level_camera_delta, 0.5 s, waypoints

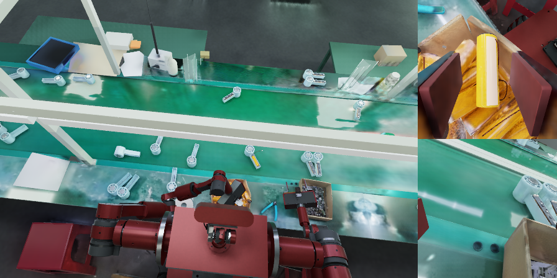R 523 1301 418, 11 36 93, 94 -33 1, 92. L 186 1292 284, 39 87 -31, -64 2 -77, 34. Camera 1406, 2 88 47, 100 -2 0

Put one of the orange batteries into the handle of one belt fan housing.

R500500500 L499534498499500500495
